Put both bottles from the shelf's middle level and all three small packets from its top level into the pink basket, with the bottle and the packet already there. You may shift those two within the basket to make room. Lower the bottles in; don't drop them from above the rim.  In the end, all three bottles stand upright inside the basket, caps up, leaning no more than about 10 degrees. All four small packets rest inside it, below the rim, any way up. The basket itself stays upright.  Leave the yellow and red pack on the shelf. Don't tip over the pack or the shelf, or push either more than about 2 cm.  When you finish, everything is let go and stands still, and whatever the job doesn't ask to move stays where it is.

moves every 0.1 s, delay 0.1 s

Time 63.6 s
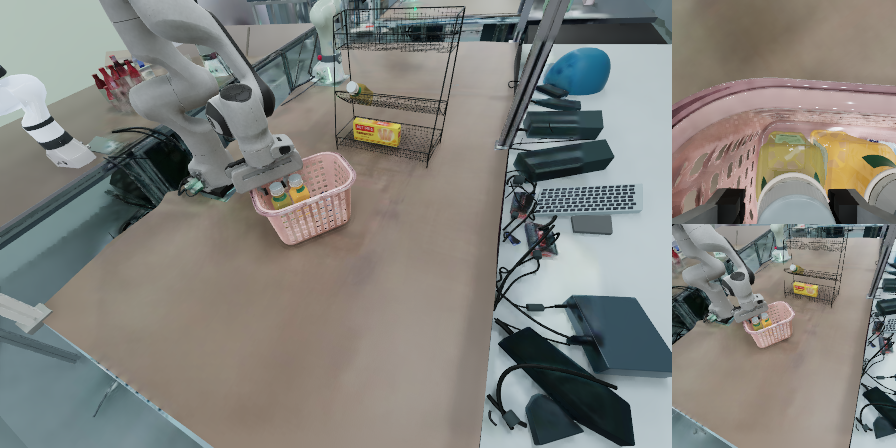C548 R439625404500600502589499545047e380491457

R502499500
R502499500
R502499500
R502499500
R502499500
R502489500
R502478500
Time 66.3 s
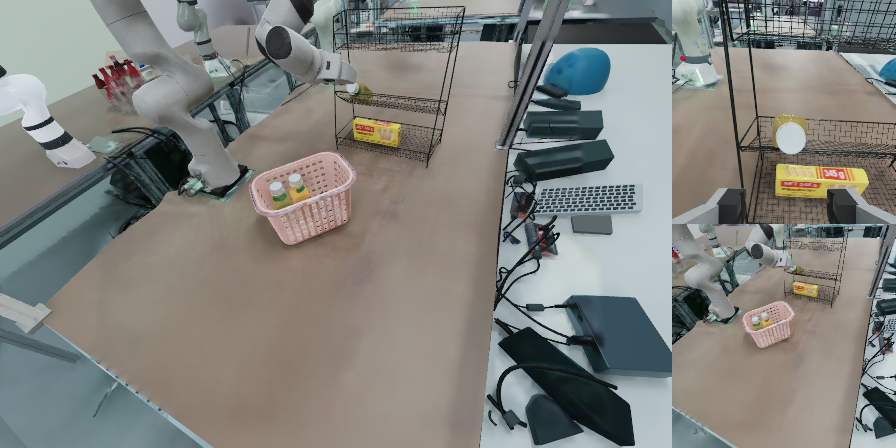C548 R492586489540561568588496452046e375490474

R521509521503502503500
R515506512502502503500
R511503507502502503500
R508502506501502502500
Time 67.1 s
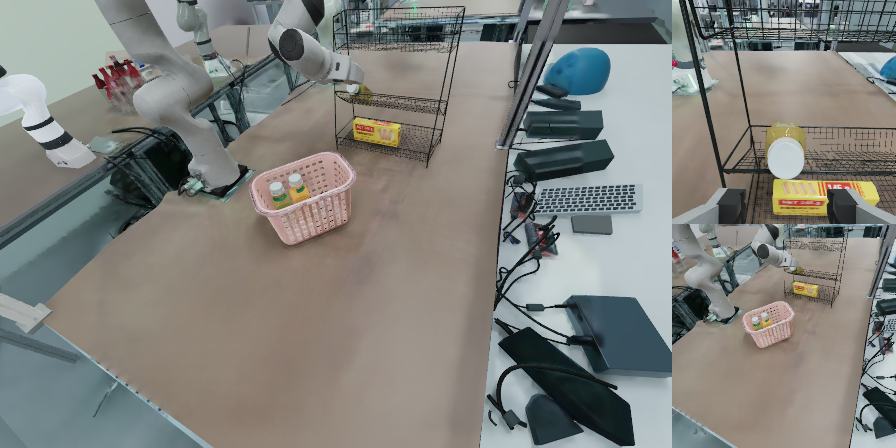C548 R497589494540561569587499451046e381490471

R502501503
hold
hold
hold
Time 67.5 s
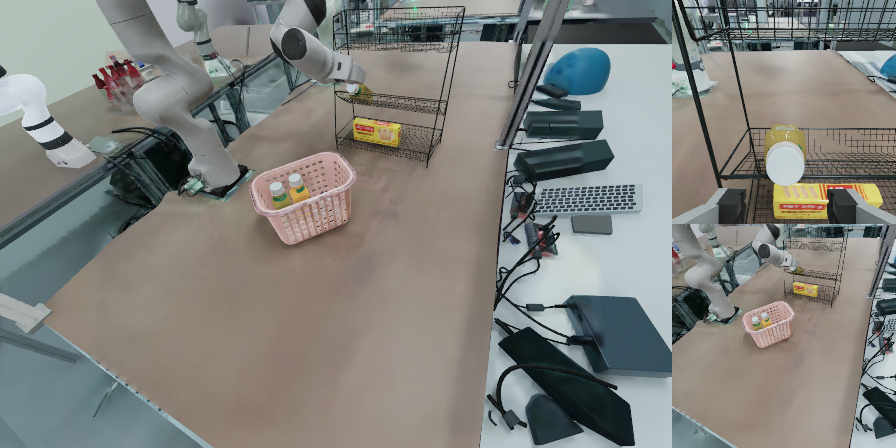C548 R498589495539561569587500450046e382491471

hold
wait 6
R502504505500500500517
R505510510500500501517
R511518520500501501511
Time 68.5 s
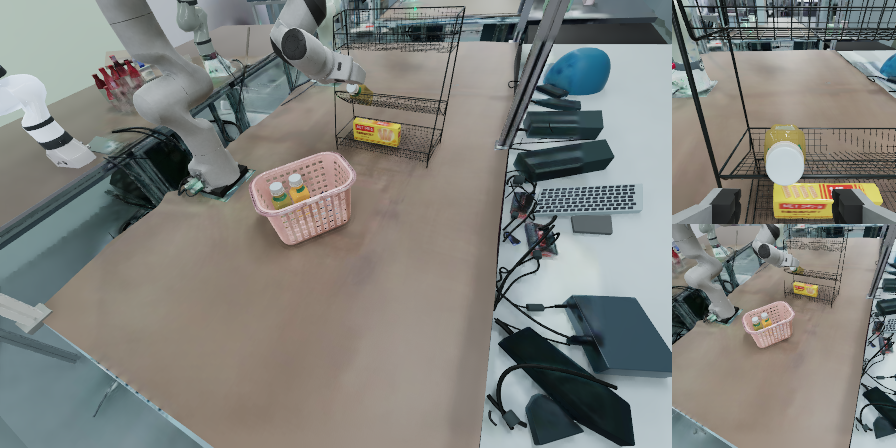C548 R498589495540561569587500450058e383491471

R516525528
R518527531
R519527529
R518524522
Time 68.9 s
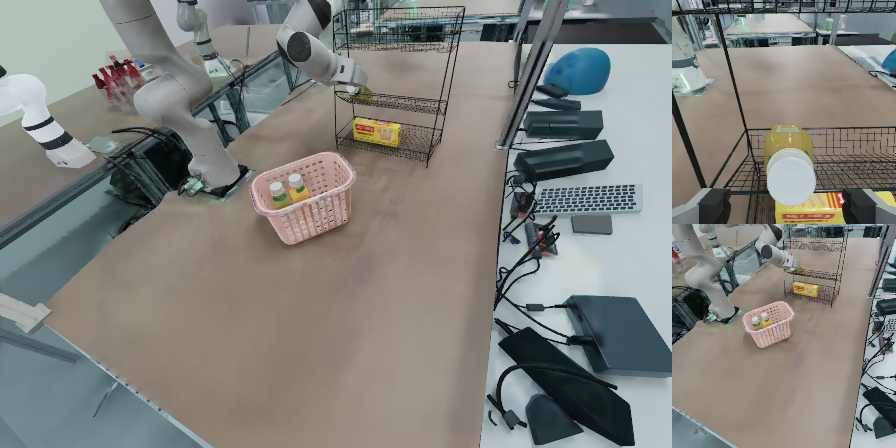C548 R501595503539562567586501449064e389492469

R516520517
R513514510
R509508506
R507504504
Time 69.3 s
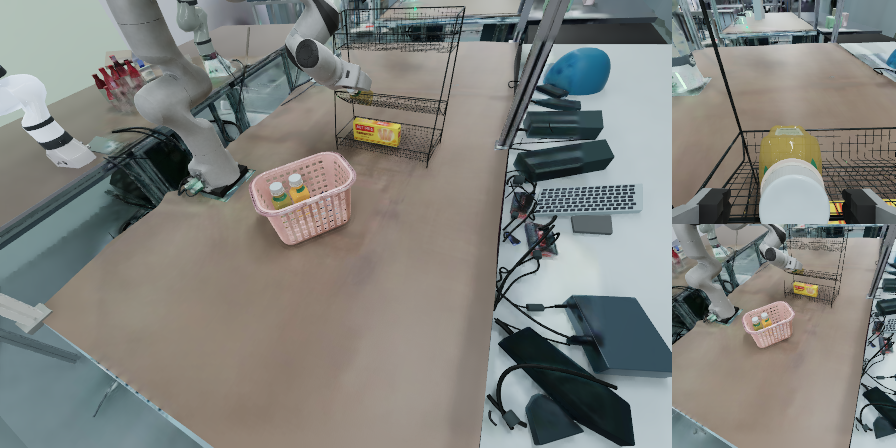C548 R504600507539562568586502449064e395494467

R505502502
R504501502
R503502502
R502502502
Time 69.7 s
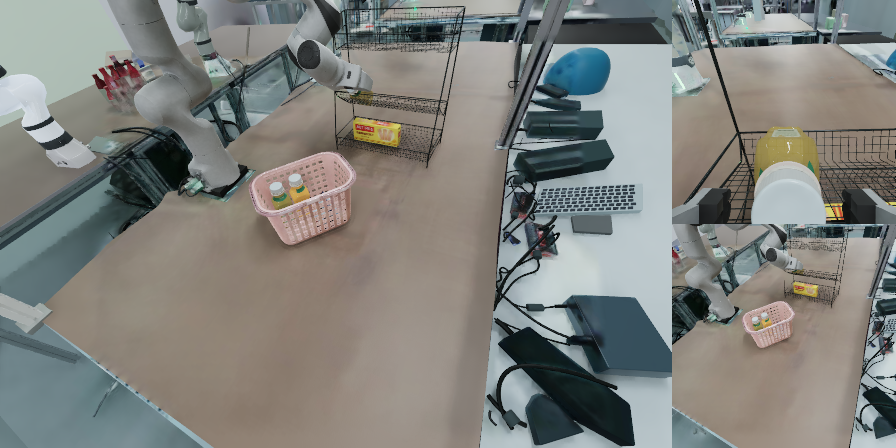C548 R504600507539562568586501449064e396495467

R502502502
hold
hold
hold
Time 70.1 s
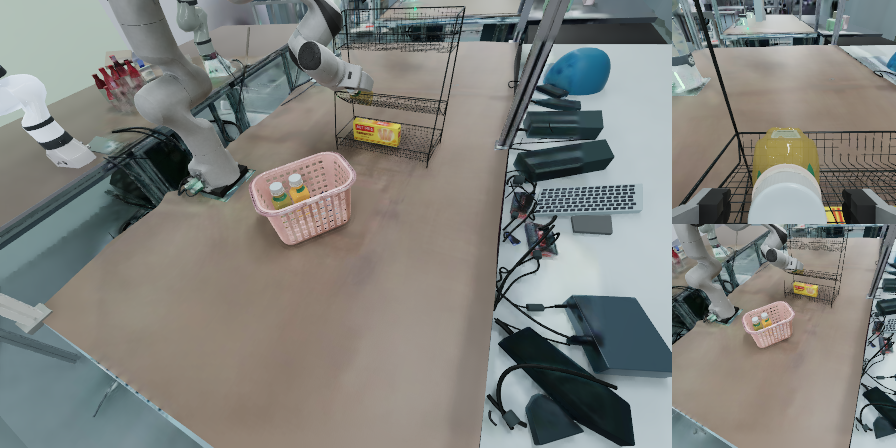C548 R505600507540561568586501449064e397495466

hold
hold
R499499499501500500491
R499499499501500500491
R499500499500500500483
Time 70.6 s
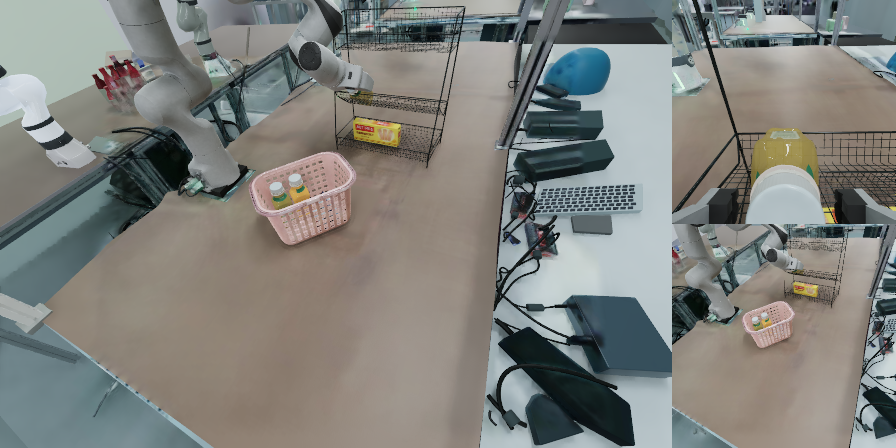C548 R505600507540561568586501449050e398495466

R499500499500500500483
R499500499500500500483
R499500499500500500483
R499500499500500500491
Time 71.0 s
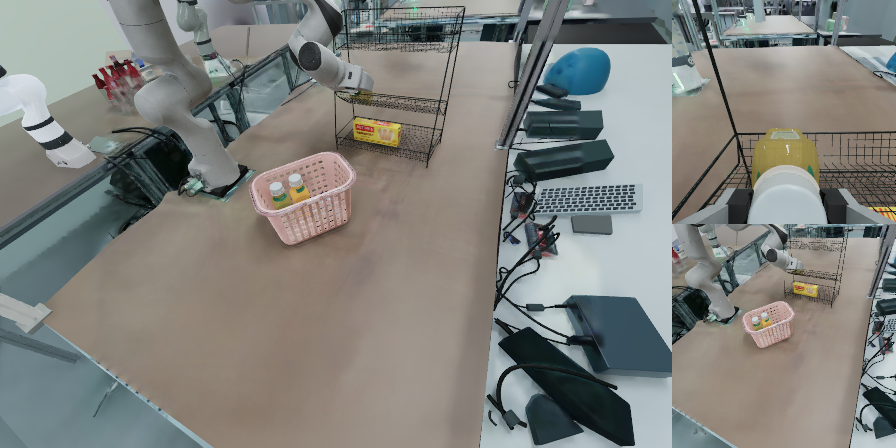C548 R505600507540561568586501449037e398495466

R499500499500500500491
R499500499500500500491
hold
hold
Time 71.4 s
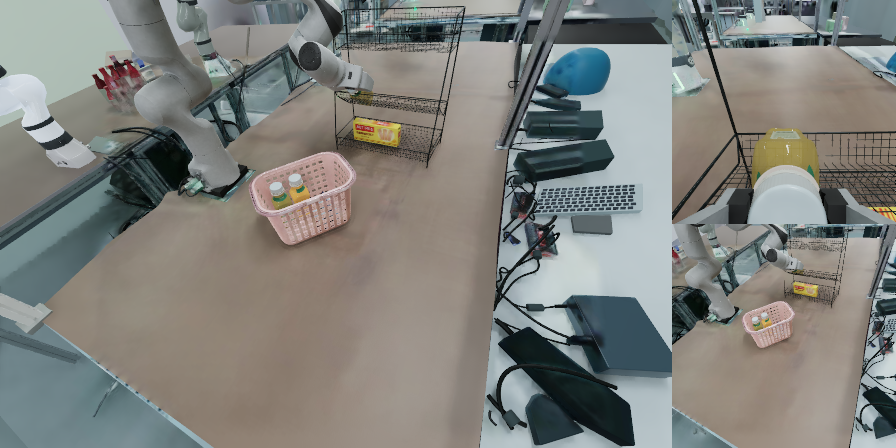C548 R505600507540561568586501449037e396495467

hold
R499490499
R499481499
R496464494
R493449490
R482439474
R472435459
R462437445
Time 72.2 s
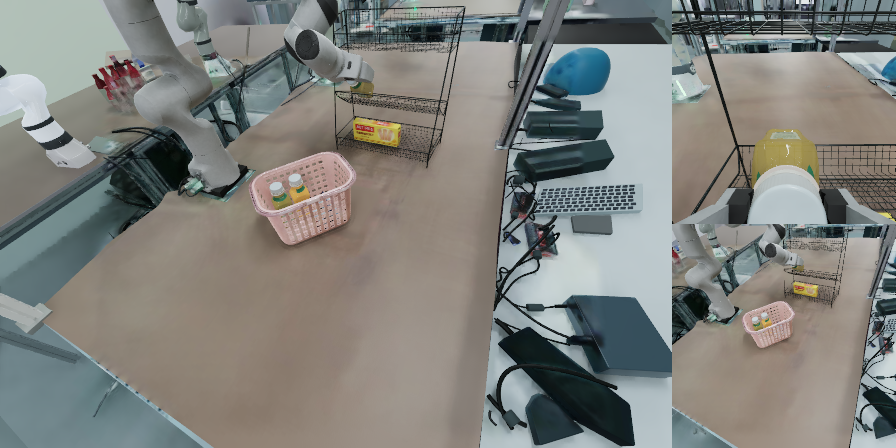C548 R505588503541560569586500449037e388492470

R456440438498499502490
R451450432494496503490
R449458428490493504490
R448474424484488504490
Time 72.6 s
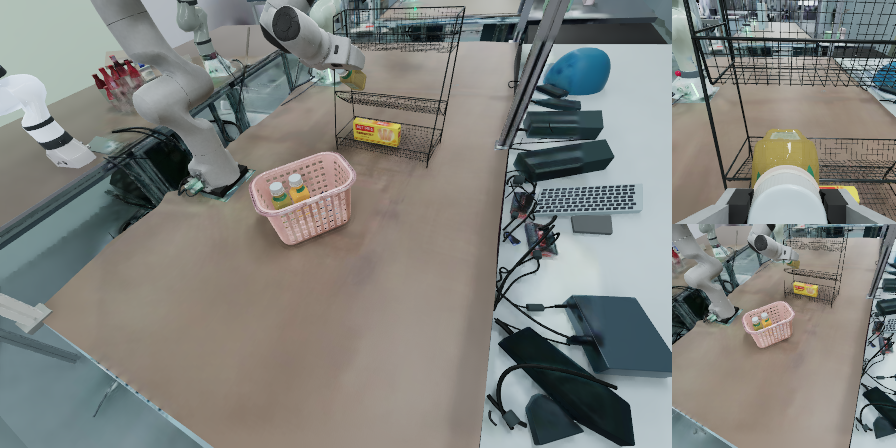C548 R496575485539561569588498452037e373490474

R449486420480484504490
R451497418477480504490
R453502416475478503490
R455503415475477503490
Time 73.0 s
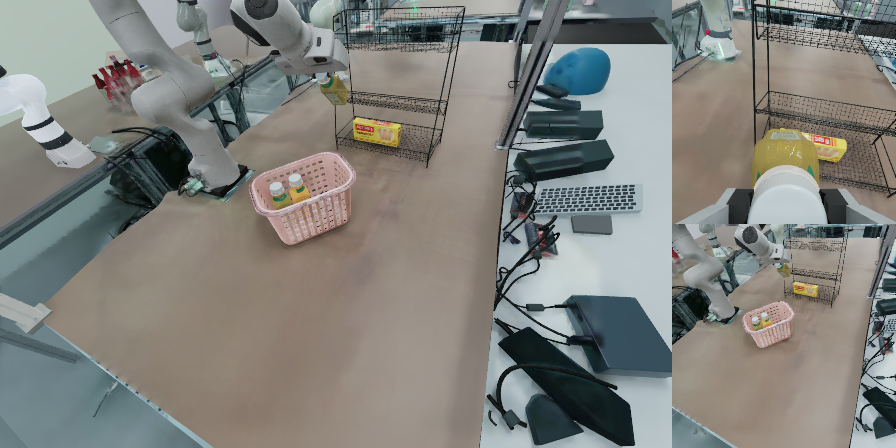C548 R479573457526577558595491470037e366489477

R458501414475476503490
R459499413474476503490
R460499413474476503490
R461500412474476503490e501499488
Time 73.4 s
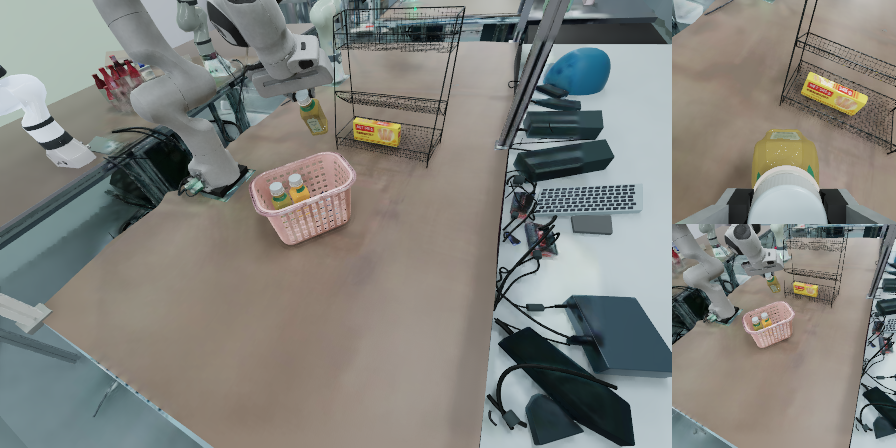C548 R466575432513591540599488496037e366489475

R461501411474476504490e501499486
R465501414475477503490
R469502419476479503490
R475501430479482502490
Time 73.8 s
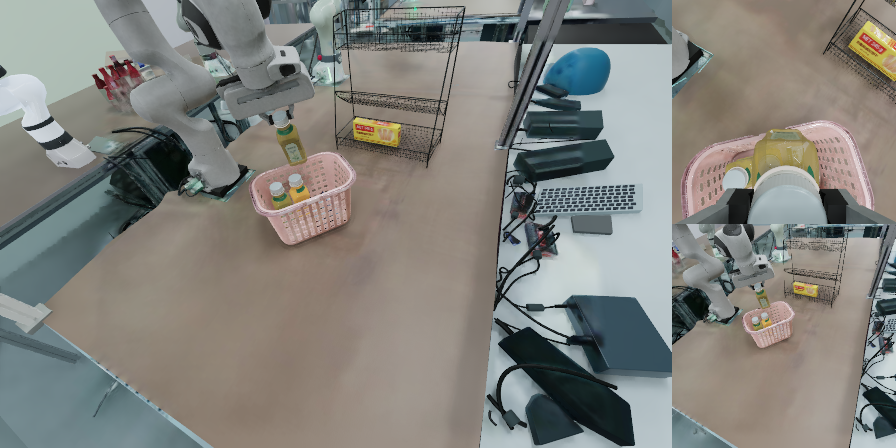C548 R454577407504598519597492522037e365489473

R478500439482484502490
R483499452485488502490
R487498462488491502490
R492497475491494502490
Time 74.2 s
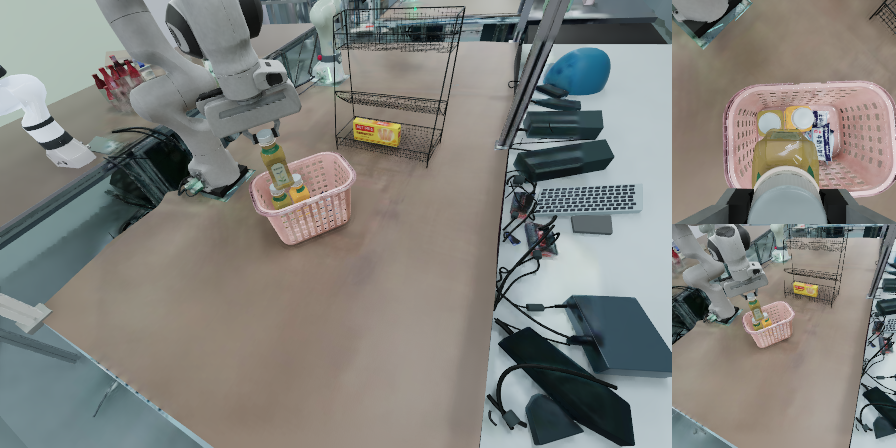C548 R448578393501600505593497535037e366489471

R496496484494497501490
R498496489495498501490
R498496491496499501490
R498496491496500501490
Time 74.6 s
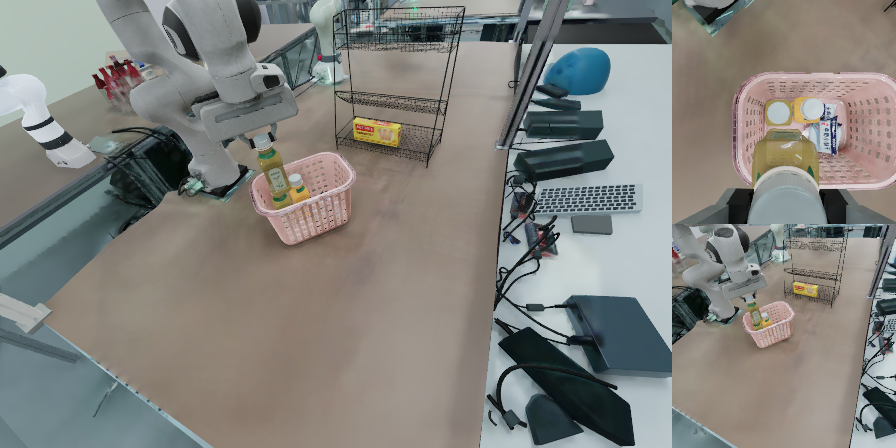C548 R447578391501600504592498538037e366489470

R498496491496500501490
R498496492496500501490
R499496494
R499497497
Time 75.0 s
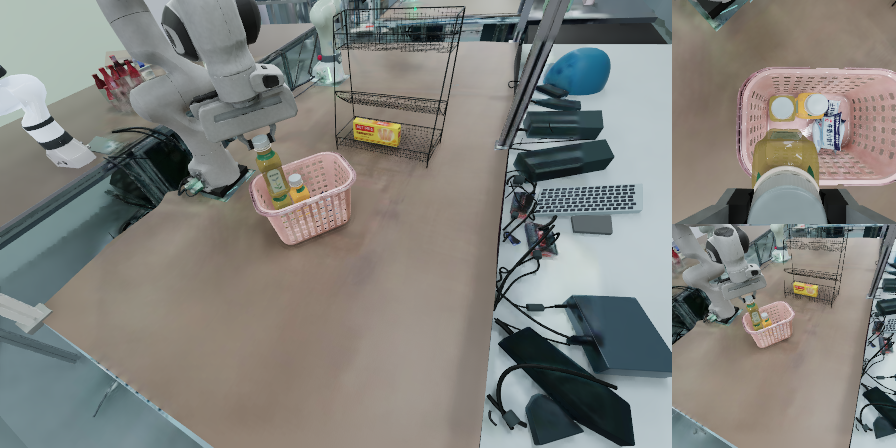C548 R447578389500600501592499539037e366489470

R500497499
R501498500
hold
hold
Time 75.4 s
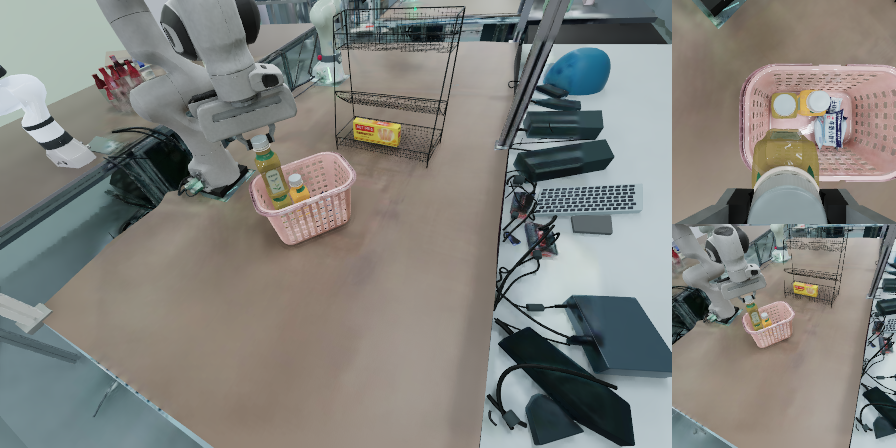C548 R447577388500600500592500539037e366489470

hold
hold
R500510501501500500507
R500521501501499500500
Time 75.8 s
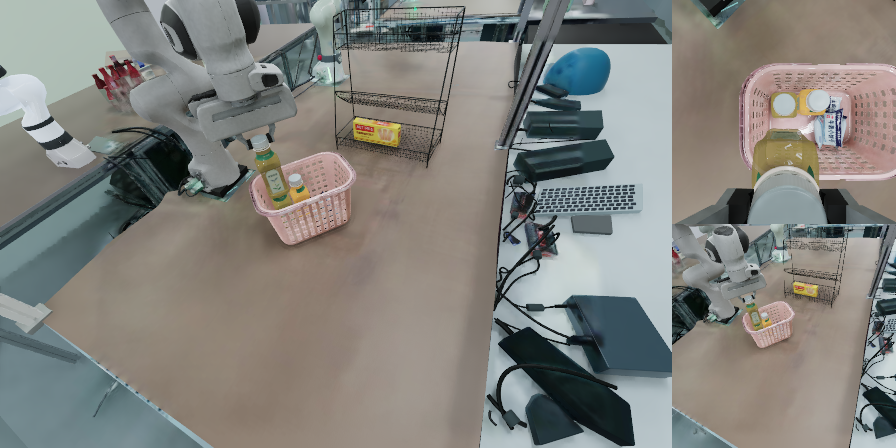C548 R447577388500600500592500538037e367489470

R501542500501498500500
R501561500501497500500
R501575501501497500500
R500582502501496500500
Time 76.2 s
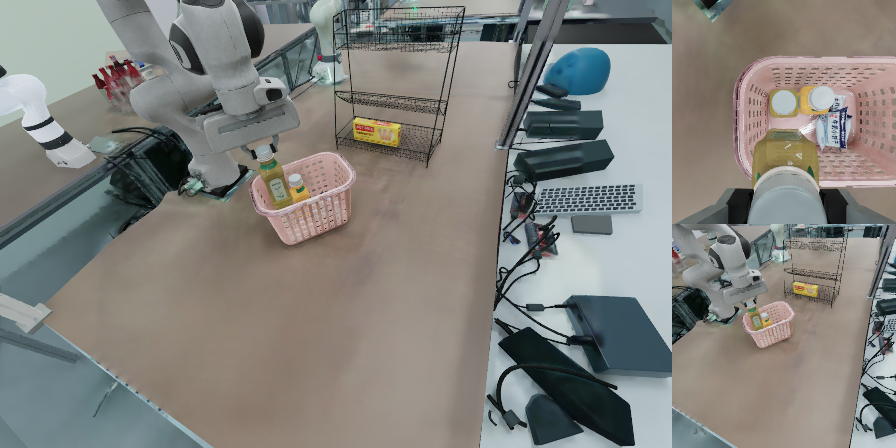C548 R447589388501600499592500538037e370489466

R500581503501496500500
R500577503501497500500
R500564503501497500500
R500552503
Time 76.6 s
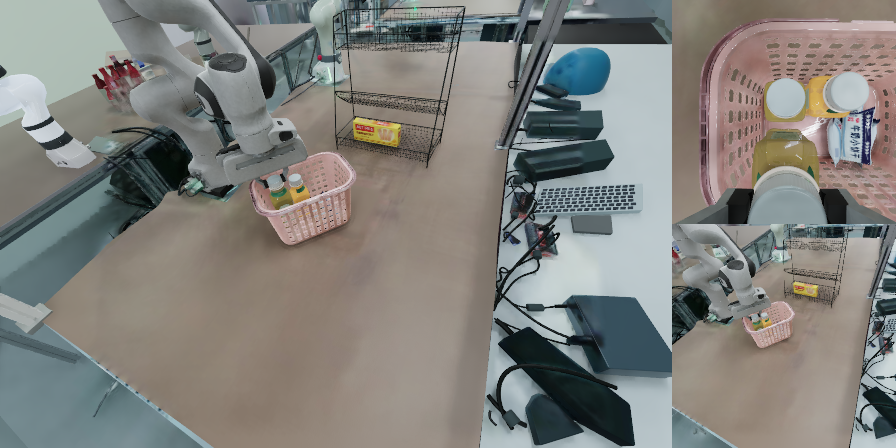C548 R447609388501600500592500539037e377490457

R501538502
R500529502
R500523502
R499521503
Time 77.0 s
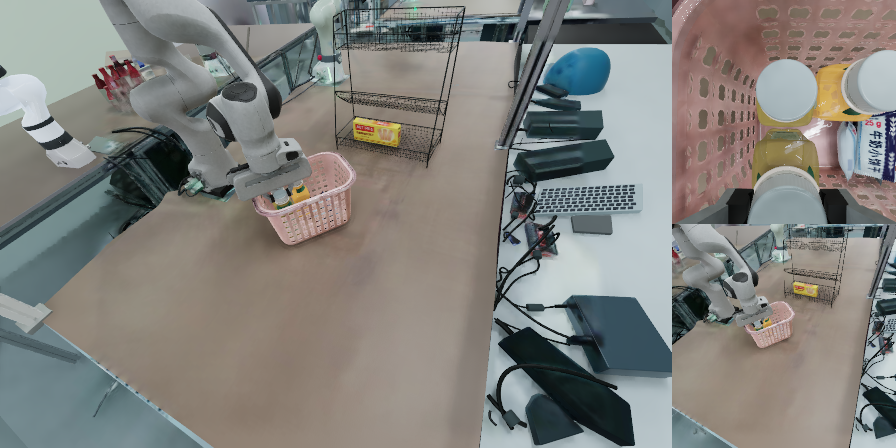C548 R447621388500600501592499540037e384493450

R499516503
R498512503
R498508503
R498505503
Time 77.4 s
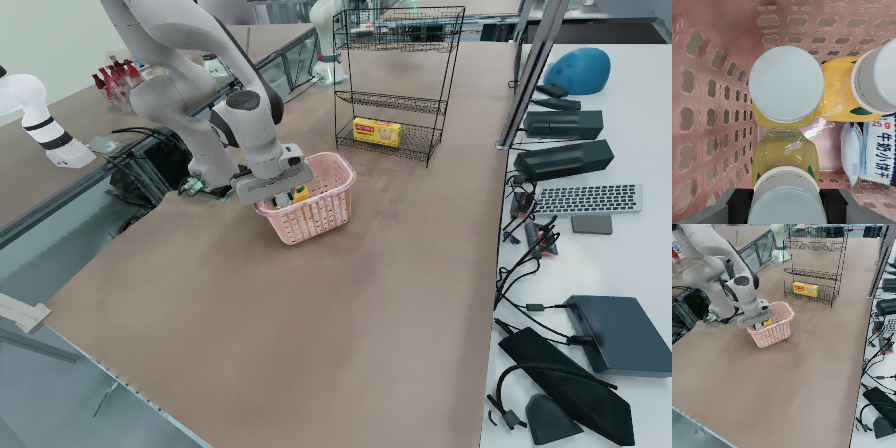C548 R447624388500600501592499540037e385494448

R498504503
R498504503
R498504503
R498503503
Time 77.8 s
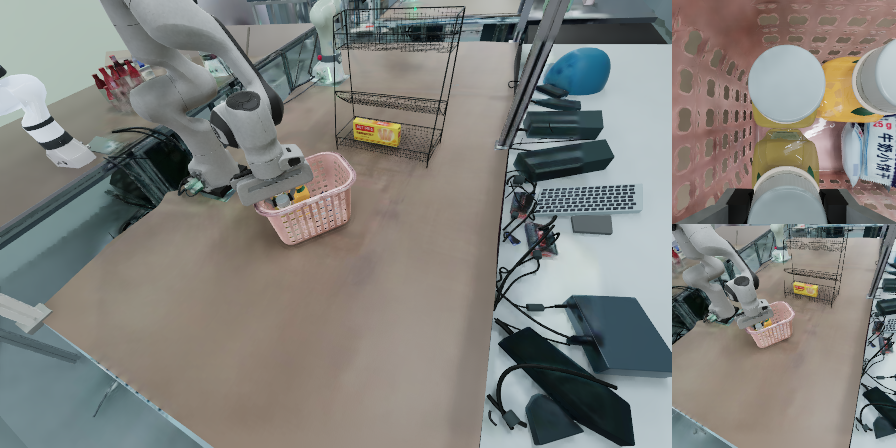C548 R447624388501600500591499540037e386494447

R499502502
hold
hold
R500501501500500500514
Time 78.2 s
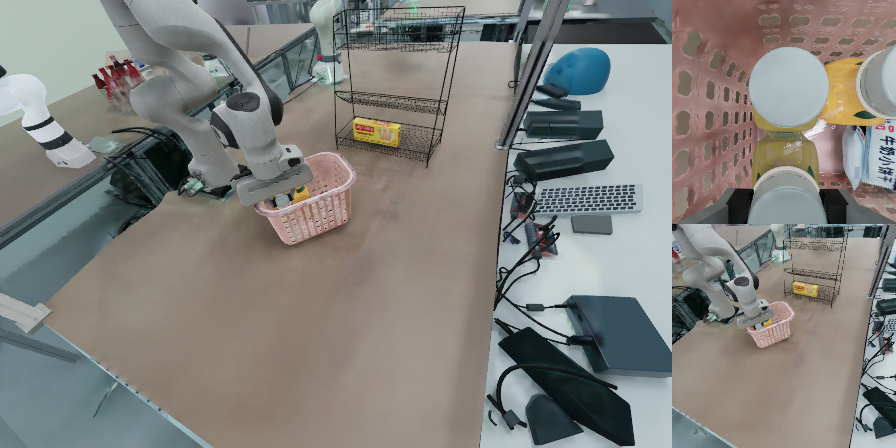C548 R447625389501600500591499541037e386494447

R500501501500500500509
R500501501500500500506
hold
hold
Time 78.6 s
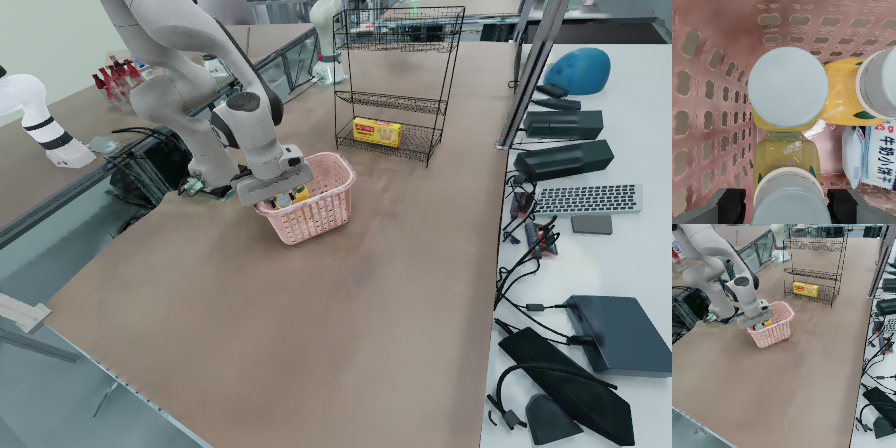C548 R447625389501600500591499541044e386494448

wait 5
R500490500
R500481500
R500461500
R501443501
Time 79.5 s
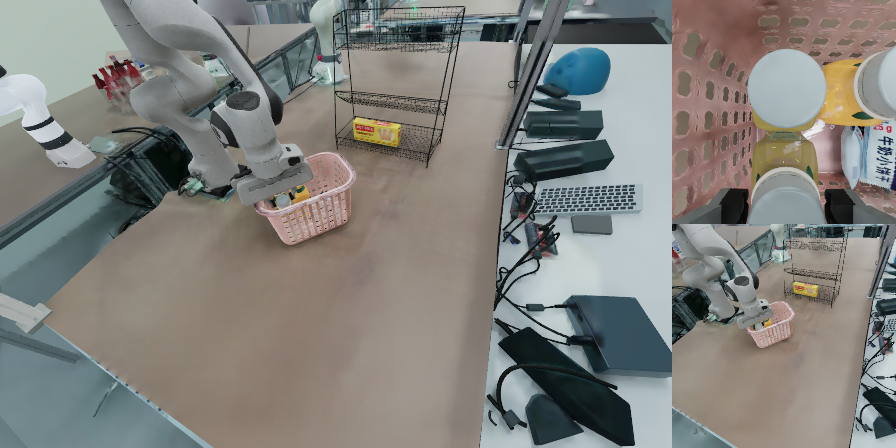C548 R447623389501600500591499541044e384493450

R509428503
R517421506501502500500
R525427510501503500500
R531438513502504500500
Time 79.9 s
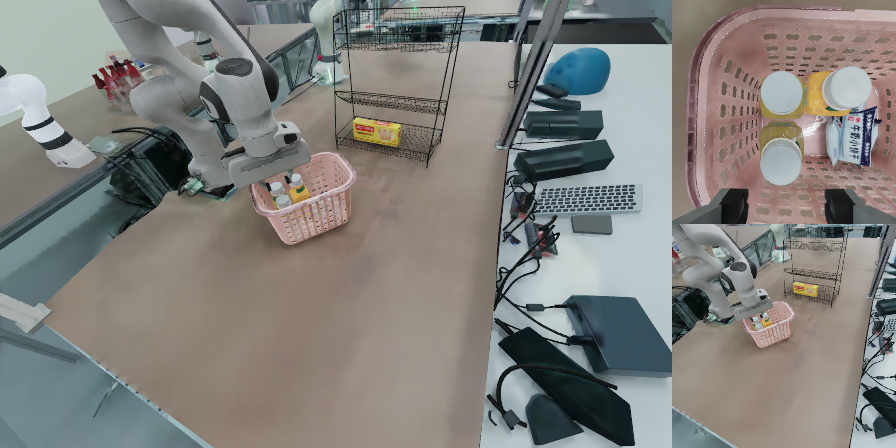C548 R450603388500600498591500542044e378490458

R528455513502504500500
R524468511503504501500
R515482507503504501500
R509490505504504501500
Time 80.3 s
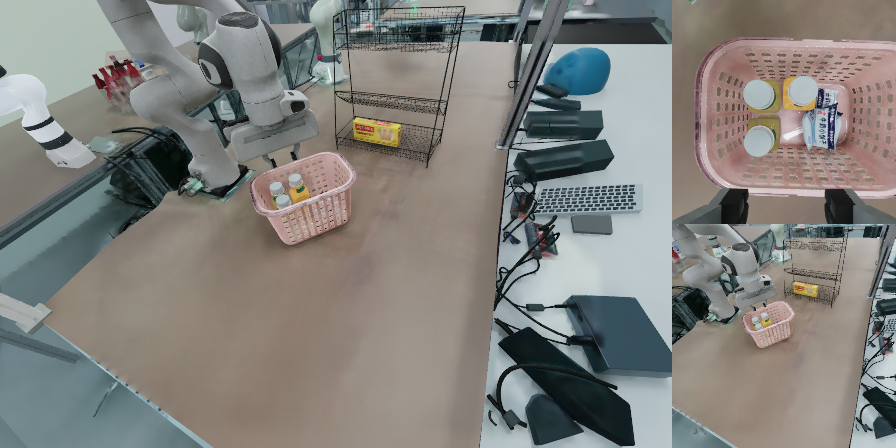C548 R457592391501600497591501540044e375490462

R505495503503503501500
R503497503503503501500
R503497503503503500500
R503497503503502500500
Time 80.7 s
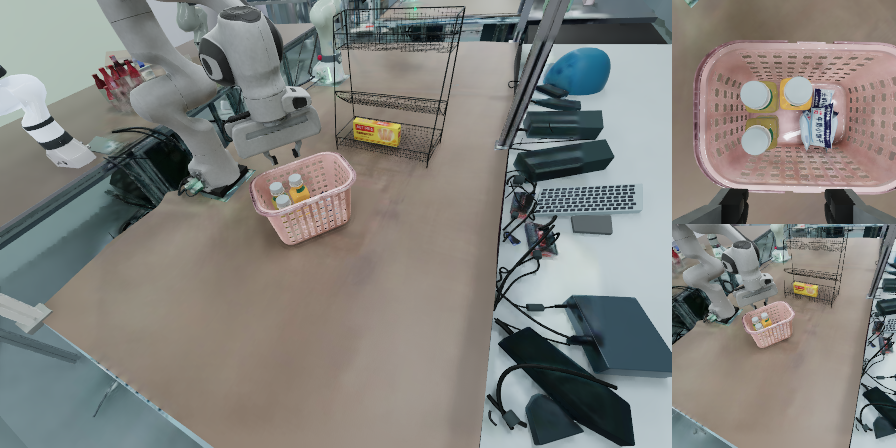C548 R458591391500600497592501540044e375490462

R504497503503502500500
R503498502
R503499501
hold
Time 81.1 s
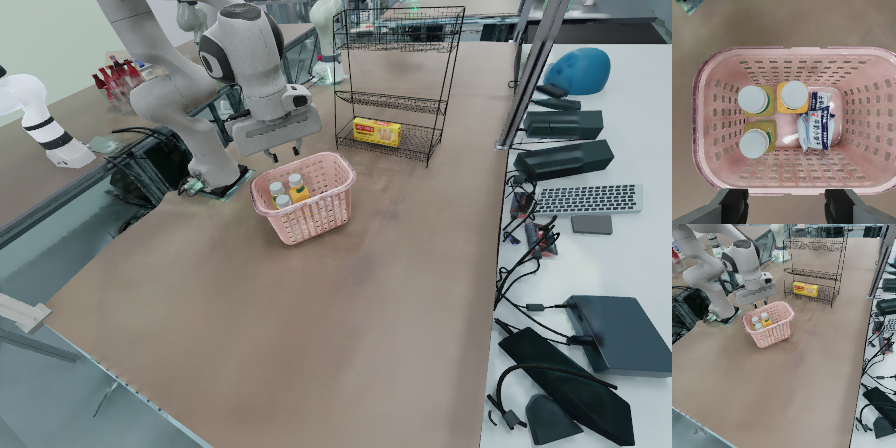C548 R458590392500600500593500538044e375490462

hold
hold
hold
hold
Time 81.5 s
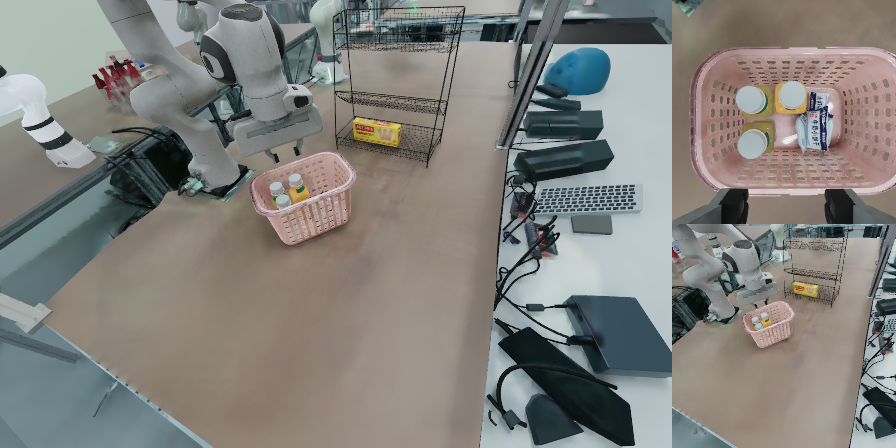C548 R459590392500600500593500538044e375490462

hold
hold
hold
hold
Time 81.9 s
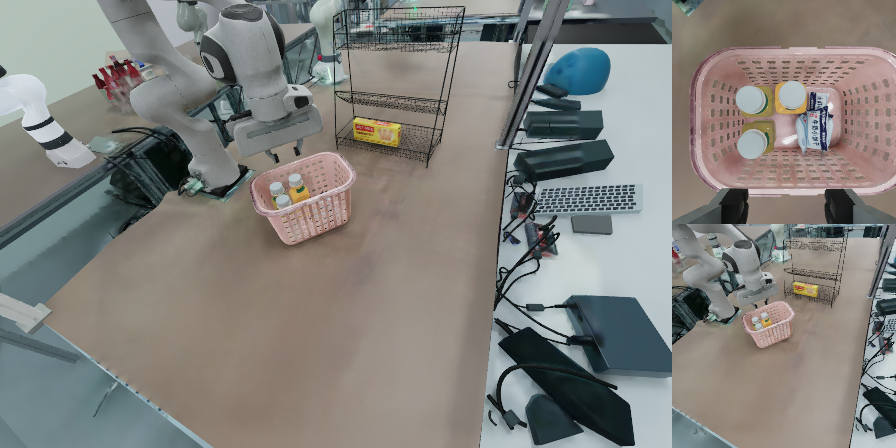C548 R459590392500600500593500538044e375490462

hold
hold
hold
hold
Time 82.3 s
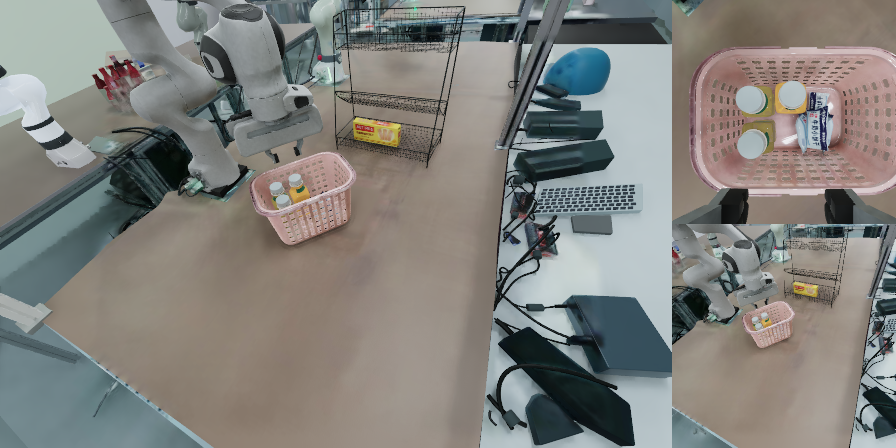C548 R459590392500600500593500538044e375490462

hold
hold
hold
hold
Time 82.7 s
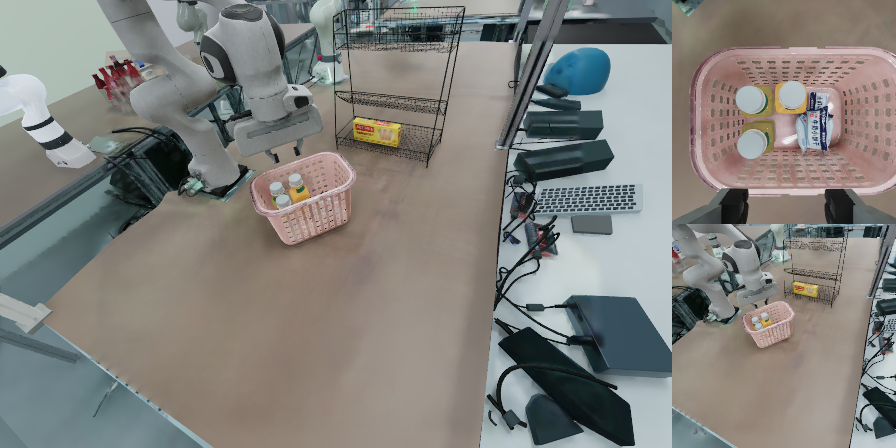C548 R459590392500600500593500538044e375490462

done
